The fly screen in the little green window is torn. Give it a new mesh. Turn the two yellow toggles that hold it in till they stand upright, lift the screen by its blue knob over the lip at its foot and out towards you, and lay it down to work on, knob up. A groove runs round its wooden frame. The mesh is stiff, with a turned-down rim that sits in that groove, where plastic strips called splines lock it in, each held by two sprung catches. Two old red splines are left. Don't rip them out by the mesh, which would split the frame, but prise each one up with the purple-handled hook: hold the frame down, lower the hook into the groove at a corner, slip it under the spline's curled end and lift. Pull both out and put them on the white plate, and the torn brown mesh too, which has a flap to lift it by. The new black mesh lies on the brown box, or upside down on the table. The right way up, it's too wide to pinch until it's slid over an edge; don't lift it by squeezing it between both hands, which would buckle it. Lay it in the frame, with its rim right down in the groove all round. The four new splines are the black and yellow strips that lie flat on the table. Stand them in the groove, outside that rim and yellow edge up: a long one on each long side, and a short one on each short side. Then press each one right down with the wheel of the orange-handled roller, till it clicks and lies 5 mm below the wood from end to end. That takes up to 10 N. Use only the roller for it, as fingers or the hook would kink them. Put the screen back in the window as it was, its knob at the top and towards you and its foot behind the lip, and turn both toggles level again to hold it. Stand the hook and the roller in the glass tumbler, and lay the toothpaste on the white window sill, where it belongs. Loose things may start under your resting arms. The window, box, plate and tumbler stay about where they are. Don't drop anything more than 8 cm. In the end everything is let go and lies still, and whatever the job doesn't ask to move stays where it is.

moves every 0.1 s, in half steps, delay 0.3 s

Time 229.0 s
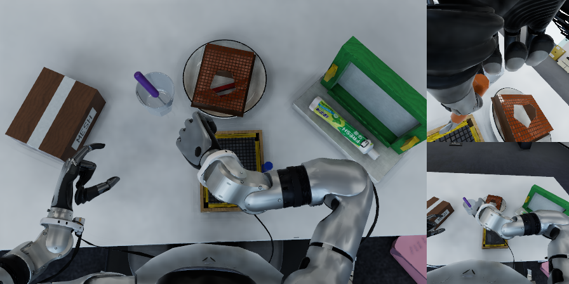C575 R497703306520596521575499434016e550674280 L451705296588527538463493592056e417667238

R504520502
R504524501
R504524501
R503518490
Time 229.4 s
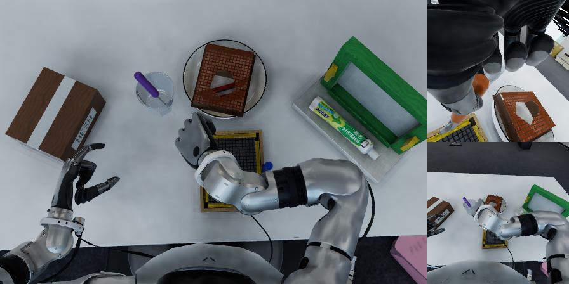C575 R497705306520596519572498431016e549675280 L451705296588527538463493592056e417667238

R505514478
R504510468
R503512462
R503512462
